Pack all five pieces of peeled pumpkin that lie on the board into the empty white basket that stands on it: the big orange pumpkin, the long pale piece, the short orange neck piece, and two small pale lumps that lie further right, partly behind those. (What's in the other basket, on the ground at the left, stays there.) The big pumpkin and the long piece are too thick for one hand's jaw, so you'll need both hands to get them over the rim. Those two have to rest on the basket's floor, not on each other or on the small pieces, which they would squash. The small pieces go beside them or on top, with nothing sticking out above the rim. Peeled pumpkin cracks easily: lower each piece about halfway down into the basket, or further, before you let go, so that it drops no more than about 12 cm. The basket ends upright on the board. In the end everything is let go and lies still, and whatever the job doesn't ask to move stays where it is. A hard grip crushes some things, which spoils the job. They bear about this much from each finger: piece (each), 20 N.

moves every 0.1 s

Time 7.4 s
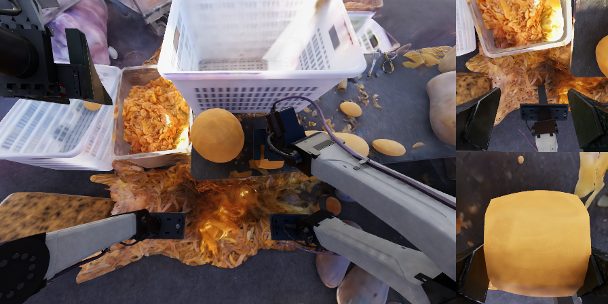C571 R537631293498588547600501503083 L426563301501589545600499498087

R504505503499500498488
R504504503499500498494
R504504503499500498494
R504504503500500498494
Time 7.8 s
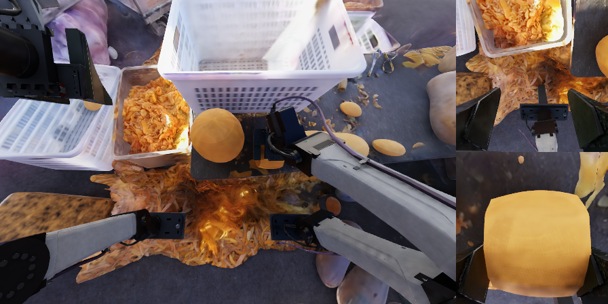C571 R537631293497588547600501503083 L426563301501589545600499498087

R504504503500500497504
R504504503
R504504503
R503495503
R502486502
R502468502501500498500
R502451502502500498500
R502431512508500500500
R500413525515500503500
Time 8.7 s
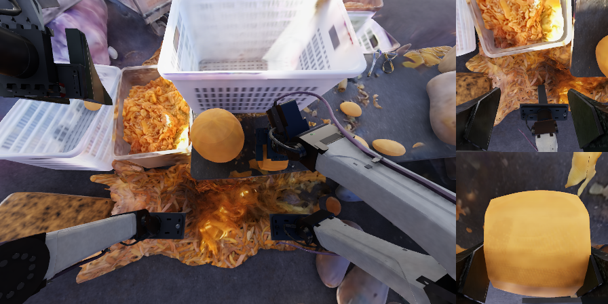C571 R538624291500591542600499504083 L426563301501589545600499498087

R500426525516501504500
R503427527517501504500
R506427525516501504500
R508416528517501504500
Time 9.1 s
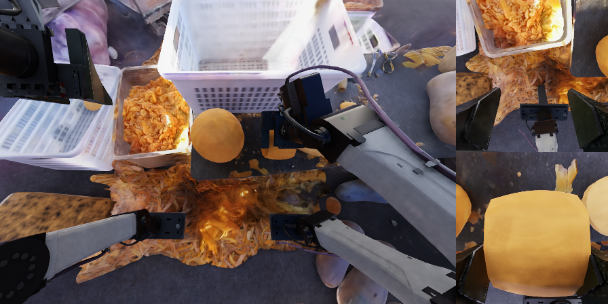C571 R539609297498587549600501502083 L426563301501589545600499498087

R504425527518501505500
R502421527519500505500
R504420524518500505500
R503430520516500504500
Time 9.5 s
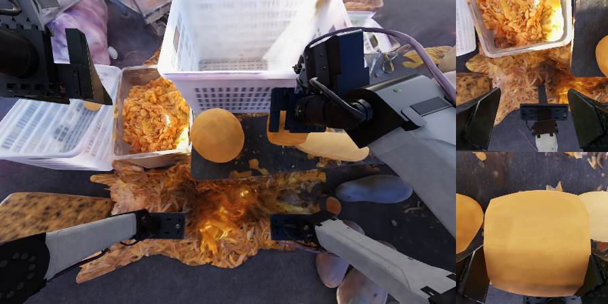C571 R541593304497582557600503501083 L426563301501589545600499498087

R505424526518500504500
R506424529517500504500
R509415534517500504500
R505427529517500504500
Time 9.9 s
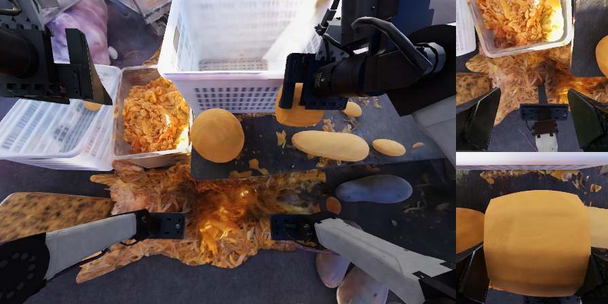C571 R544577311496577563600505500083 L426563301501589545600499498087

R505427531518499504500
R506429533517499504500
R509425548518500504500
R506435540519500503500
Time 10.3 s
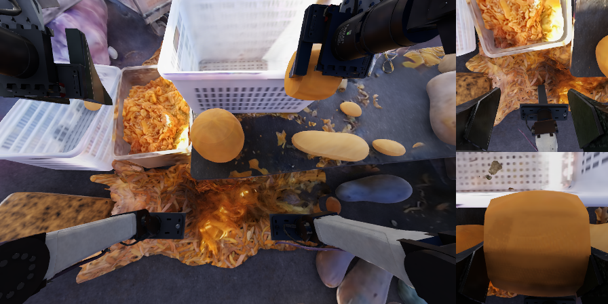C571 R547566320496575566600507499083 L426563301501589545600499498087

R506436541520500502500
R505447539518499502500
R505448549519499502500
R508453553519500502500
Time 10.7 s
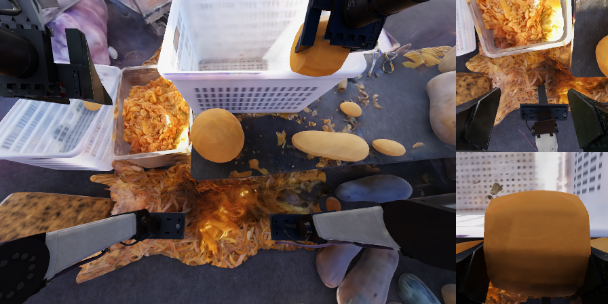C571 R549560332496572570600507499083 L426563301501589545600499498087

R505456538518500501500
R503462536518499501500
R503466536518499501500
R505468546519499500500
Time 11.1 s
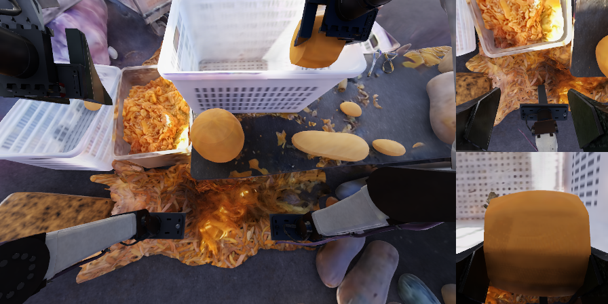C571 R552564343497573569600506498083 L426563301501589545600499498087

R504463541520500500500
R503468541520500500500
R502470539520500500500
R504475544520500499500
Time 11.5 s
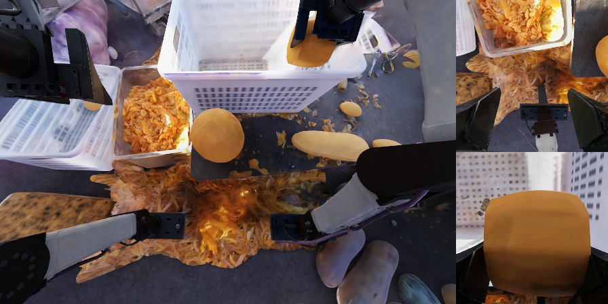C571 R553570350498574567600504498083 L426563301501589545600499498087

R504472539519500499500
R504480539517501499500
R504484539517501499500
R505487542517501498500
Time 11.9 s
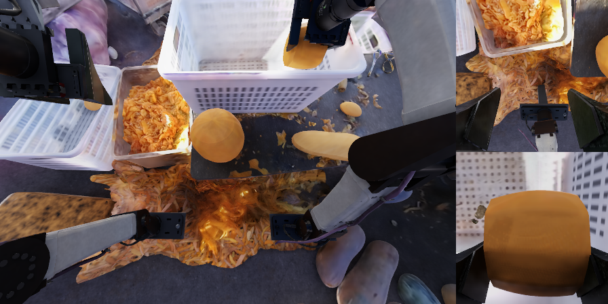C571 R554578357499575566600503499083 L426563301501589545600499498087

R505481536517501499500
R506488536515501498500
R506492536515502498500
R506497539514502497500
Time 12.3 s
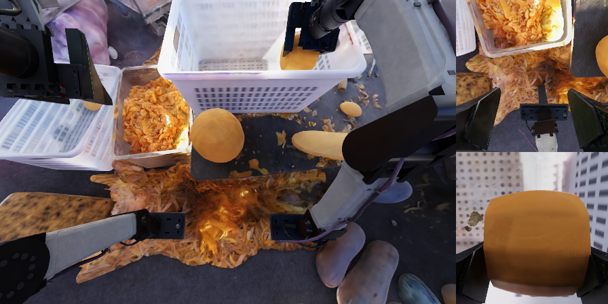C571 R555587362499576565600502499083 L426563301501589545600499498087

R506489535515502497500
R507491535514502497500
R508492536515502497500
R508496539514502496500
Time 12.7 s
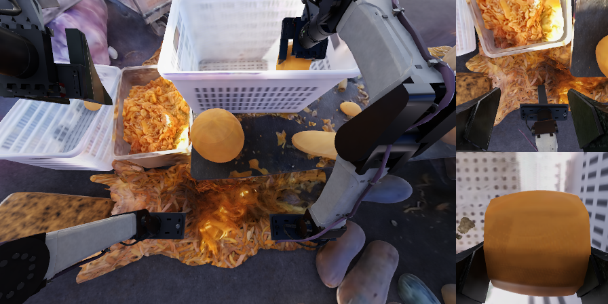C571 R555597366501578563600500499083 L426563301501589545600499498087

R508490535515502496500
R508494534513502496500
R508493535513502496500
R508495539514503496500
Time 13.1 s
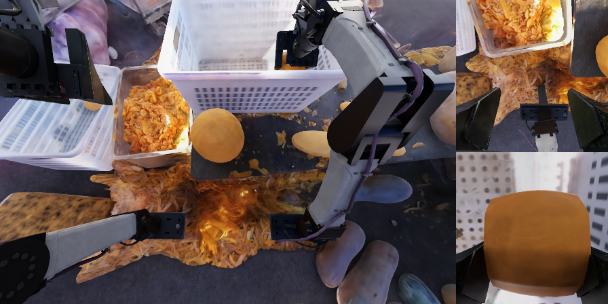C571 R556609370502581559600497500083 L426563301501589545600499498087

R508488536515503497500
R508483536515503497500
R508475536517502497500
R508473537517502496500
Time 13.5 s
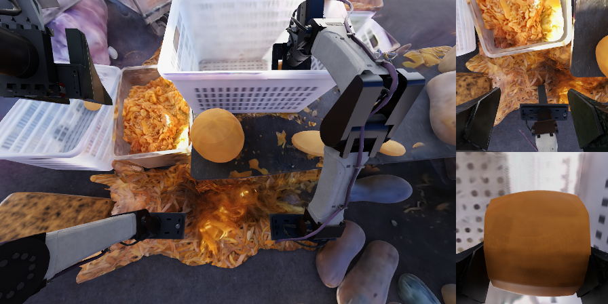C571 R557619372504583556600496499083 L426563301501589545600499498087

R507472537517502496500
R507468536517502497500
R506463535517502497500
R506459535518502497500
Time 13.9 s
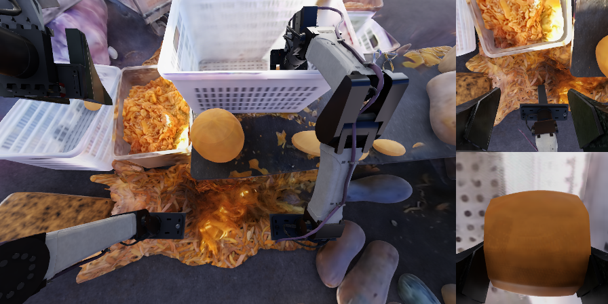C571 R557625374505584554600495500083 L426563301501589545600499498087

R506458534518502497500
R506459532517502497500
R506462532517502498500
R506463532517503498500
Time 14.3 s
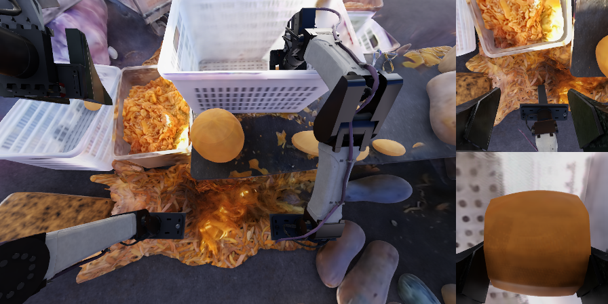C571 R557626375505584555600494500083 L426563301501589545600499498087

R506460531517503498500
R506460530517503498500
R506460530516503498500
R506460529516502498500
R506460529516502498500
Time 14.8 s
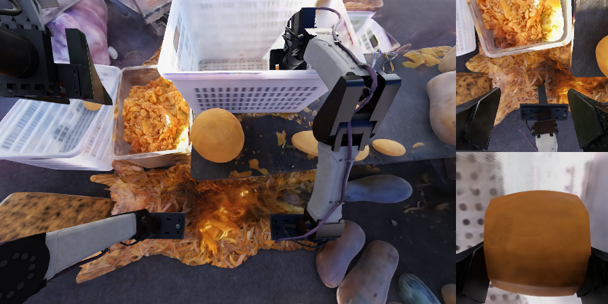C571 R557626376505583556600494500083 L426563301501589545600499498087

R505460527516502498500
R505462526515502498500
R503467521513502498500
R502476514509501499500
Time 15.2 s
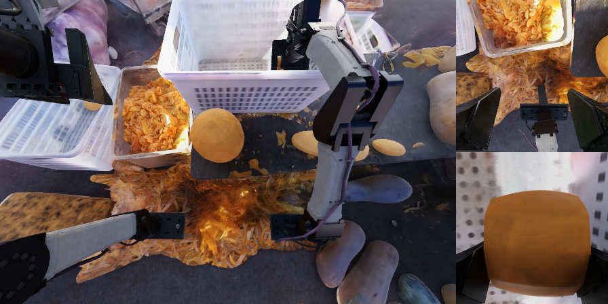C571 R559620382508577564600492497083 L426563301501589545600499498087

R500486506505500500500
R499491501
R499492500
R499492500
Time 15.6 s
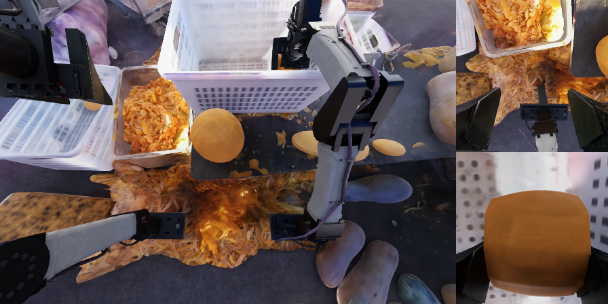C571 R559619383508576565600492497083 L426563301501589545600499498087

R499494500501500500514
R499496500501500500505
R499500498
R495515491495499501500
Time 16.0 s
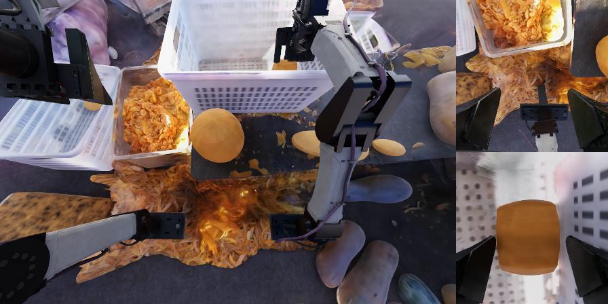C571 R561611387510568573599492494087 L426563301501589545600499498087

R492515479492496502500
R491511468490494502500
R490514465488494502500
R488507464489493503500
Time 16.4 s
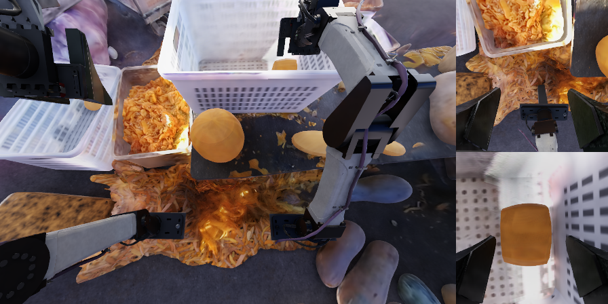C571 R561601385509563577600492495087 L426563301501589545600499498087

R487509463488491504500
R486514457486490504500
R486524462484491504500
R487524461484491504500
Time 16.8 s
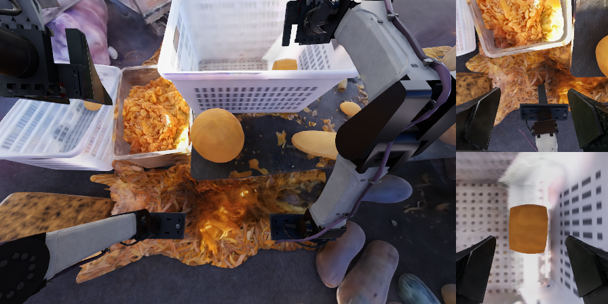C571 R559588380504558582600493500087 L426563301501589545600499498087

R488524459483491504500
R488522454482490504500
R490527458482491503500
R489526457482490504500
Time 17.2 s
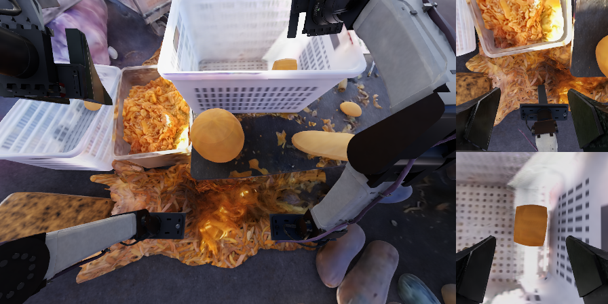C571 R558577374499554584600494506087 L426563301501589545600499498087

R488529455481490504500
R487529451481489504500
R488534457480490504500
R487532456481489504500
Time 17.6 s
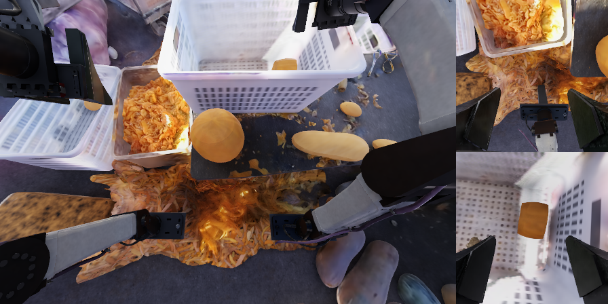C571 R557567367493551586599494512087 L426563301501589545600499498087

R487532455481488504500
R486530451481487504500
R487534457481489504500
R486535456482488504500
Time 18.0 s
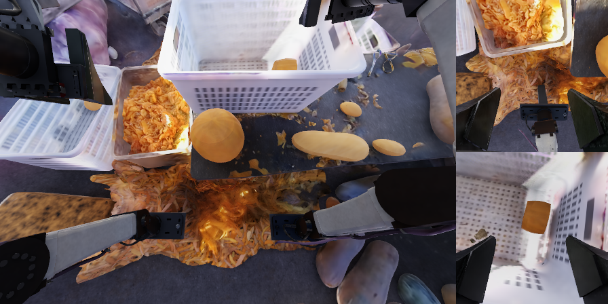C571 R556558358486547587598494519087 L426563301501589545600499498087

R484539453481487505500
R483539448481486505500
R485540457481488505500
R484542455483486505500
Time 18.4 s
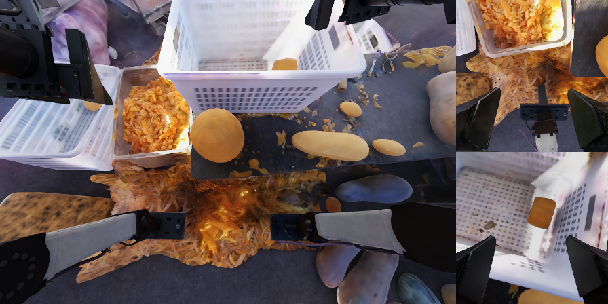C571 R554552347478544587596495527087 L426563301501589545600499498087

R482547452483484505500
R481551447483482505500
R482545459484485505500
R480545459486484505500 L503504500502505498500
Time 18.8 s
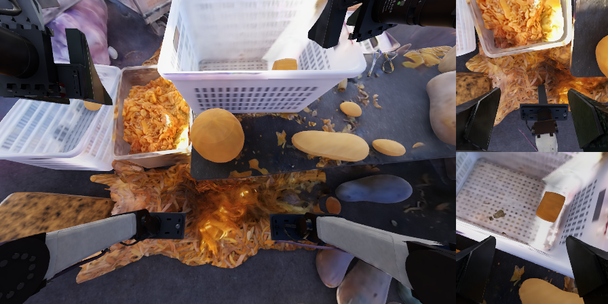C571 R552550335468542585593494537087 L426563301501589545600499498087

R479552456485482506500 L506507501504509497500
R481557462484484506500 L508506501505510496500
R481553466486484506500 L510503502510514494500
R480553468487483506500 L513502503514519492500
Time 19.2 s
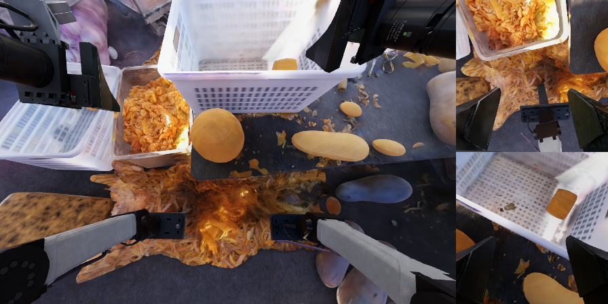C571 R550553324459540582588494547087 L428569300509589544599495489087

R478561464487481507500 L517506503516523491494
R477564462487480507500 L519506506517526490494
R475567463488478508500 L521505509518527490494
R474568464489477508500 L521504510519528490500
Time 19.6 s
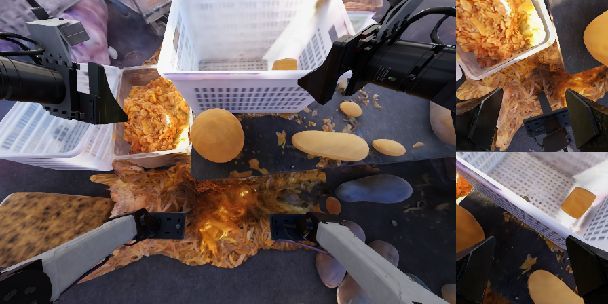C571 R547560316449537577582494557087 L431574300524584548595489472081

R473572466489477509500 L521504509519528489500
R472572467490477509500 L521503507519528489500
R476560474489482509500 L517498506516521492500
R476558475489482509500 L518497505516521492495
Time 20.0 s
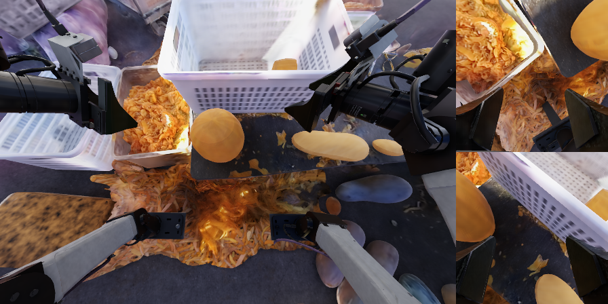C571 R543573309436534569572494570087 L435579301543576548585484450080

R475560475490481509500 L519498504517522491495
R478561474488483508500 L516499502514518492500
R476564474487483508500 L516500502514519491500
R474563473488482508500 L517500503515520491500
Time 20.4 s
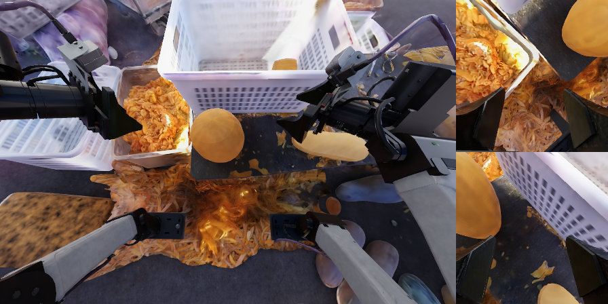C571 R539582306427529562562492578087 L439582302557568547573485433075

R475561473488483508500 L516501502513518491500
R472564472487482509500 L516504502512519490500
R469565473488481509500 L516506502511520489500
R470565473486482508500 L515506501510518490500
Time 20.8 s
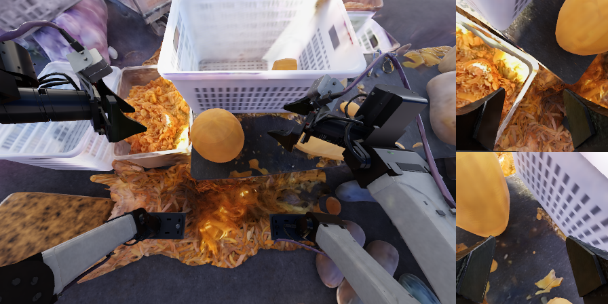C571 R535591304420525555555490583087 L441584303566561544562489422075

R470567473486482508500 L517506499509518489500
R469565473487481508500 L519505495509518488500
R469565472486482508500 L518504494507517488500
R469564471486483507500 L518505493506517487500
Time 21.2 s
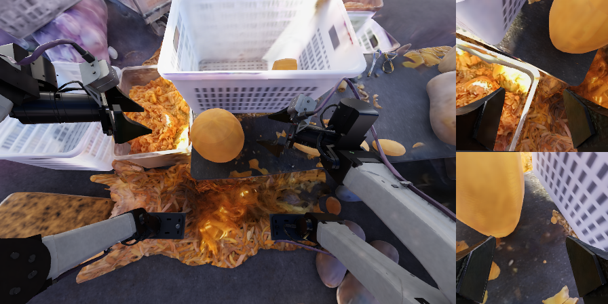C571 R527605303413522544543490590087 L444588305577554535545494411075

R471557472487484507500 L517503493506515488500
R473554472486485507500 L517501492505513488500
R477550471485487506500 L516497492504511489500
R483543469484489505500 L514495492502508490500
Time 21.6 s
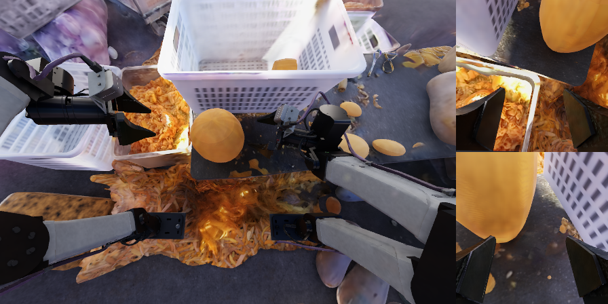C571 R522612304409517537534486593087 L446592305583549528533498405075

R484540467483490504500 L513495492501506490500
R485542466481490504500 L512493493500505490500
R485546464478490504500 L512493494500505490500
R487548464477491503500 L512494494499504490500
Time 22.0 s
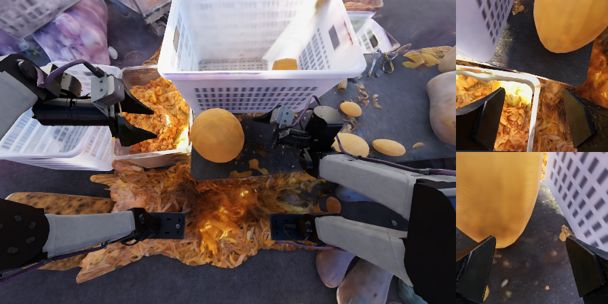C571 R519614305407514534531482593087 L447593304585546524527500404075

R488545463477492503500 L511492494499503491500
R488544463477491502500 L511491494499503491500
R488546462477491502500 L511491494498503491500
R490545463476492502500 L510492495497502491500
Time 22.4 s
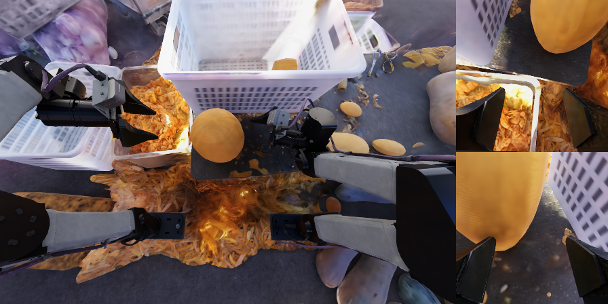C571 R517615306406513532529481594087 L448594304587545522523502403075

R492542463476493501500 L510490495497501491500
R493542462475493501500 L509488496497500492500
R493542462475493500500 L509488496497500492500
R493542462475493500500 L509488496497500492500
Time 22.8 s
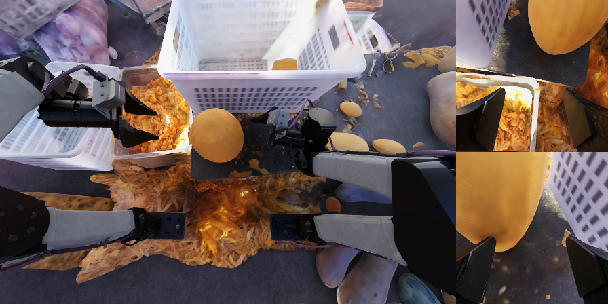C571 R517616306406512531528481594087 L448594304588543521523501403075

R493542462475494500500 L508489497497500493500
R494539463476494500500 L506491497498500495500
R494535466478494500500 L504494497498500497500
R497527473481496500500 L502498498
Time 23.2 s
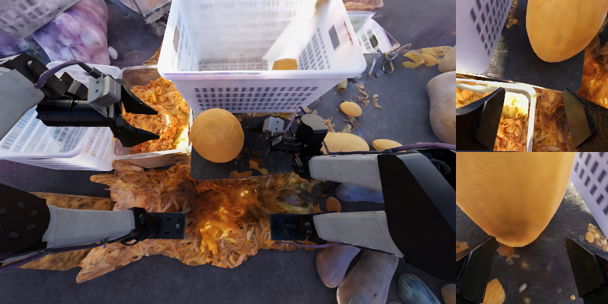C571 R515622299404515525524492597087 L450591303590539520523498403075

R501516484487499500500
R502509491492500500500
R501506495495500500500
R501503499
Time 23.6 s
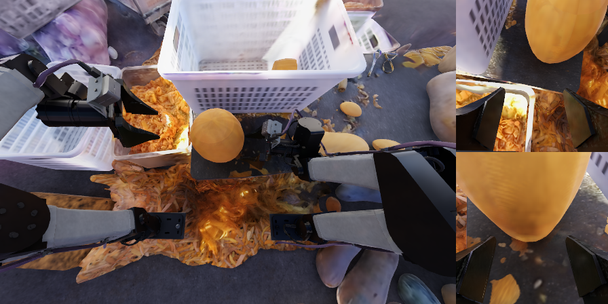C571 R515625296404517522523501597087 L450591303590538520523498403075

R501502500
hold
R501500502
hold
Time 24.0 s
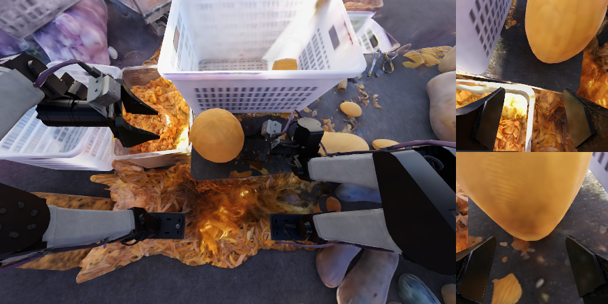C571 R515626295404518522523502597087 L450591303590538520523498403075

hold
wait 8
R496506501501498501500
R493515501501497503500
R486519502501495504500
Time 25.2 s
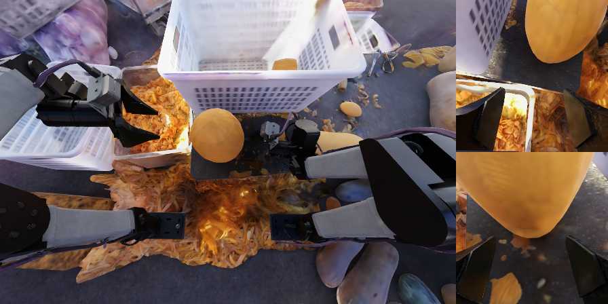C571 R514631295404518521522506597087 L450591303590538520523498403075

R480516502504494505500
R477501507509494504500 L502502500
R478489514513496504500 L504503499
R480482521513499503500 L507505498
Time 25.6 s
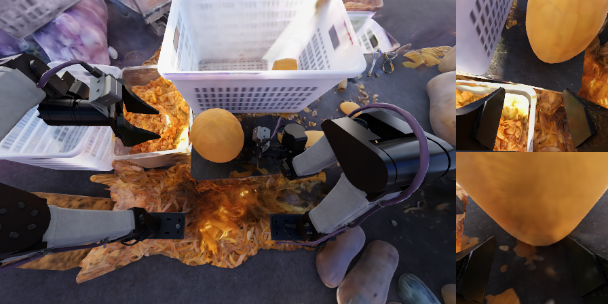C571 R508635295402514515515504599087 L451592304590539520522499402075

R482483523512502502500 L510506497
R480486523509503501500 L510506495
R476488523508502501500 L509504494
R473489522506502501500 L507501494
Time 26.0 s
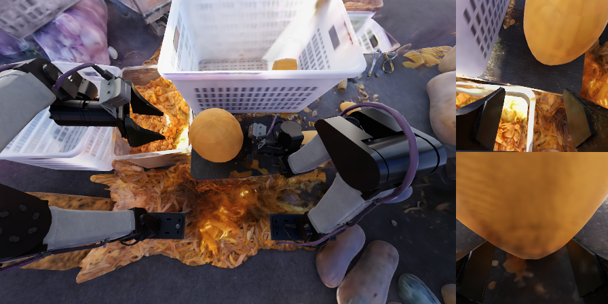C571 R505633298402513515516500599087 L453594304590539519521498402075

R467488526506502502500 L507500494
R463488527506502502500 L507500494
R500500500500500500500 L500500500500500500500
R500500500 L500500500
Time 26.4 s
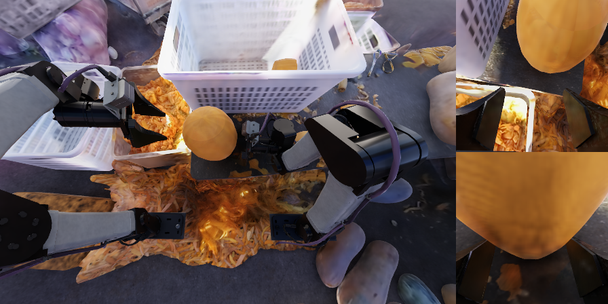C571 R501634299402513514514500599087 L454595304590540519521498402075

R509499496
R506497497
R504496498
R502495500
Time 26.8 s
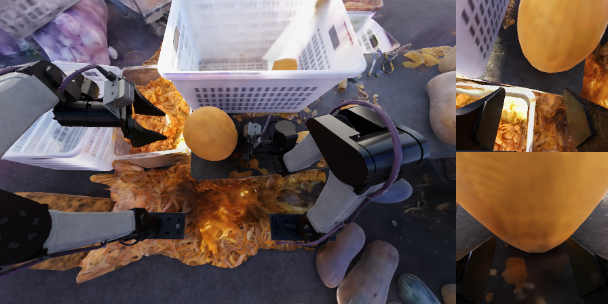C571 R502635298402513514514502599087 L454595304590540519521498402075

R502495501
R502495501
R500493504504500500500
R499491506505501500500
R497490508506501501500
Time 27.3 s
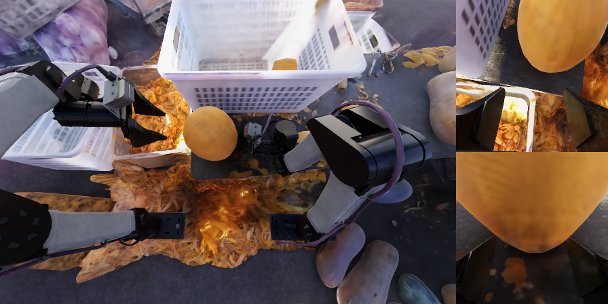C571 R502634298402513514514500599087 L454595304590540519521498402075

R496490510506501501500
R494490512507502501500 L501500498
R493488515508502501500 L501500498
R491488516508503501500 L502500497
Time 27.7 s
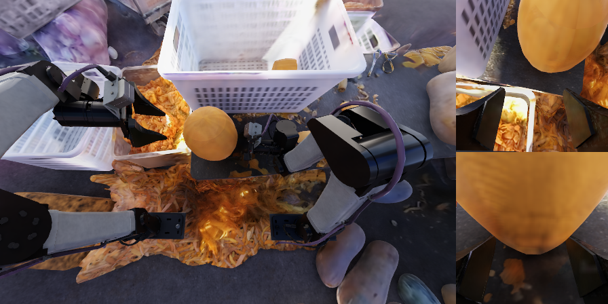C571 R502633299402512514514499599087 L454595304590540519521498402075

R489489517507503501500 L502500497
R486490517506502501500 L503500496
R485491517505502501500 L503500495
R482492519505503501500 L504500494500499499500
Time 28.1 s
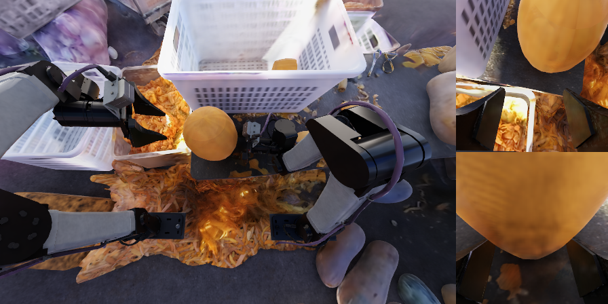C571 R501633300402512514514497599087 L454595304590540519521498402075

R477491521505503501500 L505500493
R474491523505503501500 L505499494
R500500500500500500500 L500500500500500500500
R500500500 L500500500
